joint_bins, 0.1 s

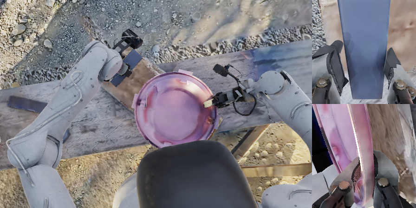R joints -57 -33 42 -83 29 -9 68, 338 -177 95, -7 86 -50, 5 -50 -86, 8. L joints 18 -65 -18 -72 25 -6 -72, 516 100 128, 17 -20 -97, -75 -66 0, 47. Camera 184 35 1247, 16 -2 -99, -15 -99 0

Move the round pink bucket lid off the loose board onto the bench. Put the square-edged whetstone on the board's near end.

128 128 128 128 128 128 128 0 128 128 128 128 128 128 128 4
